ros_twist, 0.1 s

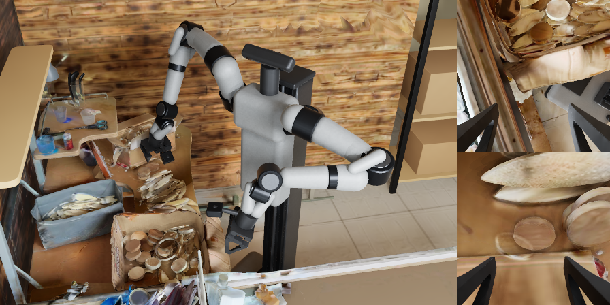R 108 -481 61, -8 -29 -95, 96 -26 0, 61. L 401 149 202, 20 -35 -92, -85 -52 1, 64. Base. Camera 1257 847 1267, -64 -52 -56, -64 77 0

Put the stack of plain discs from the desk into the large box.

right_twist: {linear: {x: 0.002, y: 0.027, z: -0.009}, angular: {x: 0.13, y: -0.01, z: -0.03}}
right_gripper: {position: 0.071}
left_twist: {linear: {x: 0.000, y: 0.000, z: 0.000}, angular: {x: 0.00, y: 0.00, z: 0.00}}
left_gripper: {position: 0.065}
cmd_vel: {linear: {x: 0.000, y: 0.000}, angular: {z: 0.00}}
